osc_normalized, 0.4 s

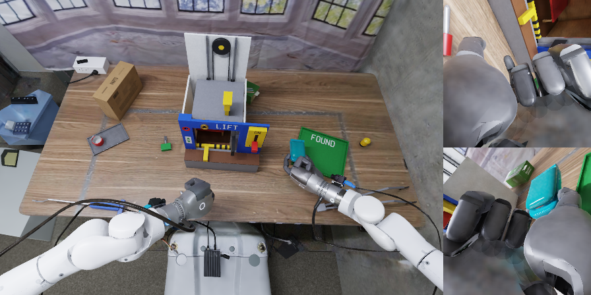R 510 -279 92, 98 -8 -20, -8 -100 1, 48, tips -58 -131 240, -55 -191 240, -21 -141 139, -5 -146 136, 10 -156 126. L 357 83 141, 65 21 -73, 38 -92 7, 38, tips -48 139 229, -48 187 228, -19 147 133, 2 149 132, 19 156 121. Camera 150 12 880, 44 -1 -90, 1 -100 2

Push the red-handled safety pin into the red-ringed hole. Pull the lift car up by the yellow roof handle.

[0.179, -0.210, -0.064, -0.014, 0.083, -0.191, 1.00, 0.000, 0.000, 0.000, 0.000, 0.000, 0.000, 0.000, 0.000, 0.000, 0.000, 0.000, 0.000, 0.000, 0.000, 0.000, -0.110, 0.015, -0.250, 0.016, 0.075, 0.203, 0.17, 0.000, 0.000, 0.000, 0.000, 0.000, 0.000, 0.000, 0.000, 0.000, 0.000, 0.000, 0.000, 0.000, 0.000, 0.000]
